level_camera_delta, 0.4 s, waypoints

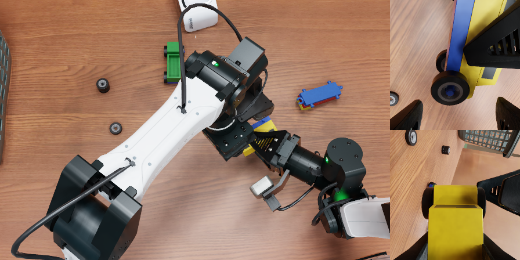R 124 794 263, -82 19 54, -24 -97 -1, 31. L 74 768 247, 20 98 -8, 58 -18 -79, 55. Camera 916, 2 94 33, 100 -2 0

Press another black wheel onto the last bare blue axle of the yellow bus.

R502506498498501499469 L454480523504489504501
